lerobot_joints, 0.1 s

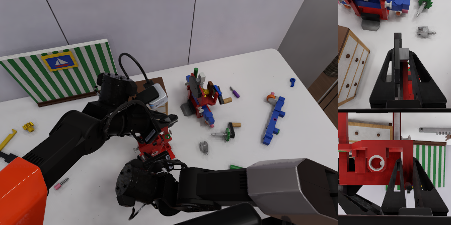R joints 67 115 -81 17 -40 -142, 274 42 109, 75 20 -63, -25 97 1, 11. L joints -40 115 -97 25 -25 27, 338 -38 159, 20 -74 -64, -97 -25 0, 17. Camera 58 25 663, 51 -13 -85, -26 -97 0
{"right_j1.pos": 67.4, "right_j2.pos": 115.0, "right_j3.pos": -80.7, "right_j4.pos": 16.9, "right_j5.pos": -39.7, "right_j6.pos": -142.2, "right_grip.pos": 12, "left_j1.pos": -40.3, "left_j2.pos": 114.9, "left_j3.pos": -96.9, "left_j4.pos": 25.0, "left_j5.pos": -25.5, "left_j6.pos": 26.6, "left_grip.pos": 18}

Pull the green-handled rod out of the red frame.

{"right_j1.pos": 67.4, "right_j2.pos": 115.0, "right_j3.pos": -80.7, "right_j4.pos": 16.9, "right_j5.pos": -39.7, "right_j6.pos": -142.2, "right_grip.pos": 0, "left_j1.pos": -39.6, "left_j2.pos": 113.3, "left_j3.pos": -94.1, "left_j4.pos": 23.8, "left_j5.pos": -26.0, "left_j6.pos": 27.1, "left_grip.pos": 0}
